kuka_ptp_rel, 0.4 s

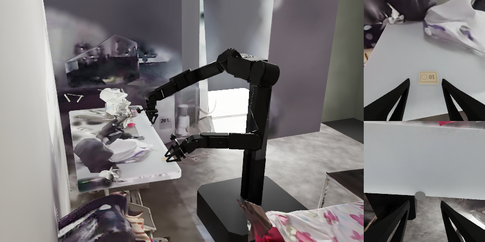R joints -48 50 64 -66 -72 -12 72, 477 -412 31, 1 -1 -100, 4 -100 1, 57. L joints 17 -15 -35 80 23 20 -26, 527 132 12, 86 -14 -49, -16 -99 0, 59. Camera 972 1636 798, -31 -89 -34, -94 33 0

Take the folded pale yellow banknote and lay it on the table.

R: PTP_REL {A1 0.13, A2 -0.29, A3 0.18, A4 1.74, A5 -0.03, A6 1.39, A7 -0.75}
R: GRIP(56.3)
L: PTP_REL {A1 -1.25, A2 -0.96, A3 0.09, A4 3.10, A5 -0.45, A6 0.81, A7 -1.47}
L: GRIP(60.2)
